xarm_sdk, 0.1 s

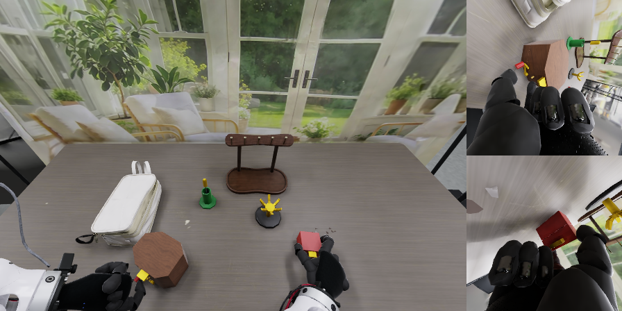R 408 -224 31, 84 25 -48, -28 96 0, 58, tips -38 -114 210, -21 -183 206, -10 -118 108, 4 -116 107, 15 -113 96. L 305 243 71, 42 6 -91, 3 -100 -5, 34, tips -20 138 198, -7 167 188, -8 128 111, 4 125 96, 20 119 86. Camera 167 -8 616, 73 1 -68, 2 -100 0
right.set_servo_cartesian([408.4, -224.5, 30.8, -179.5, 61.2, -163.1])
right.set_gripper_position(506)
right.move_thumb(-37.8, -113.6, 209.8)
right.move_index(-20.9, -183.5, 206.2)
right.move_middle(-9.7, -117.7, 108.2)
right.move_ring(4.2, -115.5, 106.5)
right.move_little(15.1, -112.8, 96.3)
left.set_servo_cartesian([305.4, 242.6, 70.5, -177.0, -24.9, 0.7])
left.set_gripper_position(310)
left.move_thumb(-20.1, 137.7, 198.2)
left.move_index(-6.5, 166.7, 188.4)
left.move_middle(-8.0, 128.3, 110.9)
left.move_ring(4.4, 124.9, 96.4)
left.move_little(20.2, 118.7, 86.2)

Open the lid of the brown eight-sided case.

right.set_servo_cartesian([415.1, -228.0, 30.7, -180.1, 60.8, -156.1])
right.set_gripper_position(448)
right.move_thumb(-37.9, -113.7, 209.8)
right.move_index(-20.5, -183.0, 206.1)
left.set_servo_cartesian([315.5, 237.3, 73.8, -177.0, -24.8, 0.7])
left.set_gripper_position(340)
left.move_thumb(-19.8, 137.9, 198.1)
left.move_index(-6.3, 166.2, 188.1)
